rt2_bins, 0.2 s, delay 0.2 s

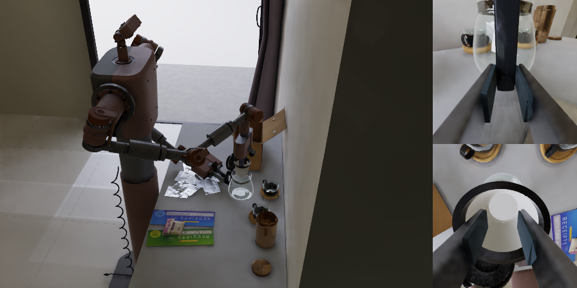R 499 -6 184, 0 -1 -100, -27 -96 1, 31. L 411 55 42, 80 -57 -17, -58 -82 1, 19. Camera 534 -1562 1356, -8 82 -56, 99 10 0

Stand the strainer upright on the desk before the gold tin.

0 128 129 128 129 128 129 127 128 128 128 128 128 128 255
